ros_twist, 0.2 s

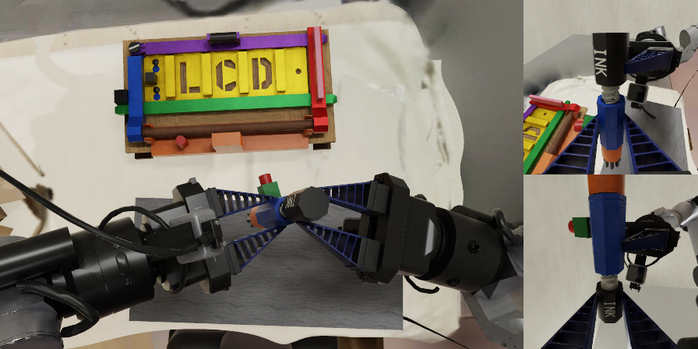R 315 -60 255, 25 93 26, -96 22 15, 32. L 310 -28 201, 29 -90 -31, -95 -31 -1, 32. Camera 304 1 749, 10 -3 -100, 0 -100 3

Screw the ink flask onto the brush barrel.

right_twist: {linear: {x: -0.004, y: 0.005, z: -0.019}, angular: {x: 0.00, y: 0.00, z: 0.00}}
right_gripper: {position: 0.000}
left_twist: {linear: {x: 0.000, y: 0.000, z: 0.000}, angular: {x: 0.00, y: 0.00, z: 0.00}}
left_gripper: {position: 0.000}
